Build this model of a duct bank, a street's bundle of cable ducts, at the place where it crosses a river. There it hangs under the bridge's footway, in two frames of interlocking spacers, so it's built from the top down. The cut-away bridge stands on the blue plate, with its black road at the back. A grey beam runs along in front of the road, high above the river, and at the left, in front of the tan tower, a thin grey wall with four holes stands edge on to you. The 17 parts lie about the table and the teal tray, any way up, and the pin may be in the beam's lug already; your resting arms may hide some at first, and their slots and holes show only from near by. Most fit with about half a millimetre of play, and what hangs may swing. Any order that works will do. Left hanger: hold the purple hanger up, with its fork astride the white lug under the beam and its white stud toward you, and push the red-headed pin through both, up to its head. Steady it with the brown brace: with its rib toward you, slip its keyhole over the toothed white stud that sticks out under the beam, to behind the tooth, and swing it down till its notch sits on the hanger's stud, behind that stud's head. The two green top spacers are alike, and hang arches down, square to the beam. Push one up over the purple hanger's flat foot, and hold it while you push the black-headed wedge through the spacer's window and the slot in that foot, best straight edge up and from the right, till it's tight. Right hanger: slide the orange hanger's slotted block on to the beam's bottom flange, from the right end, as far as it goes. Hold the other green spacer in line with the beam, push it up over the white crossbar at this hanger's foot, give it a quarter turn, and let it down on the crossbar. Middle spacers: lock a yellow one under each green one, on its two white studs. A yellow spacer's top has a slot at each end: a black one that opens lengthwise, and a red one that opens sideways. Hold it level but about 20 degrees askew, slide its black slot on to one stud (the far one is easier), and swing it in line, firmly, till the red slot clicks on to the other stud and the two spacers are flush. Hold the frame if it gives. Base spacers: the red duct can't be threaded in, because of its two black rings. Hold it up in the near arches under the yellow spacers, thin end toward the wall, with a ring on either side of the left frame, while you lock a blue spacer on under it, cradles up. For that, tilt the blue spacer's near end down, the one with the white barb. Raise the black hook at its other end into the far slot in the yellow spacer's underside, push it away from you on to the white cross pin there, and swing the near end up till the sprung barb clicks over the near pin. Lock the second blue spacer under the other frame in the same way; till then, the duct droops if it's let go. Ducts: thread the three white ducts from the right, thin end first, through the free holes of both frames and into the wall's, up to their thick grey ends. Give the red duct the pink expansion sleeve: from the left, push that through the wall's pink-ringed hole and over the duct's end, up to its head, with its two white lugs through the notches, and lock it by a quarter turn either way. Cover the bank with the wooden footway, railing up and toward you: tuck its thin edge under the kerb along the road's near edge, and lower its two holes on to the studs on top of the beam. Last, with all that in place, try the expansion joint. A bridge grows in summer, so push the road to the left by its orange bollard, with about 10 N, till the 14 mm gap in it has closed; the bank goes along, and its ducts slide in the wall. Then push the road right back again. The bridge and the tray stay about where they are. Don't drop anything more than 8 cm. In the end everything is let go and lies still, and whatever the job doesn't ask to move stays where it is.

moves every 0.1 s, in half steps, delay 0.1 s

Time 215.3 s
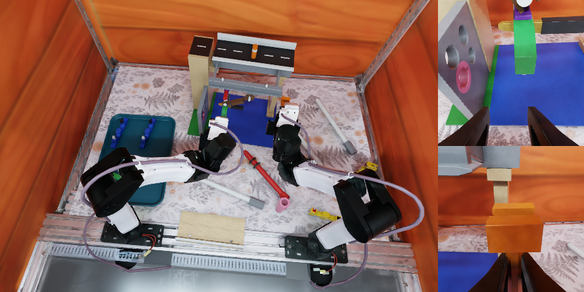C563 R561689382515510598599497485012 L504705370511540591599506485034

R503446508518504505490
R502464504512502503490
R500484500506500502490
R500494500
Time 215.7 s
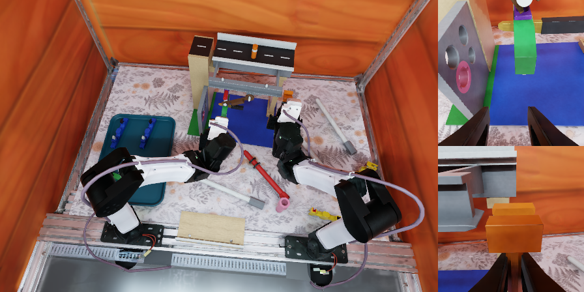C563 R561682383517502598598500483012 L504705370511540591599506485034

hold
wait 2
R494500500
R488498501500496500490
R488500501
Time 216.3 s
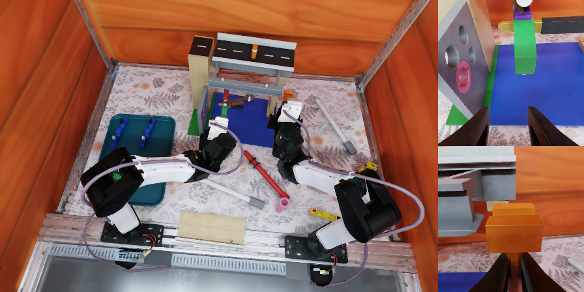C563 R561681383517501598598501483012 L504705370511540591599506485034

R490502501
R494504500
R494504500
R494504500
R496504500
R496504500
R496504500
R496504500
R496504500
R498504500
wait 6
R502504500
R502504500498502500490
R502504500
R502504500
R502504500
R500504500
R500504500
hold
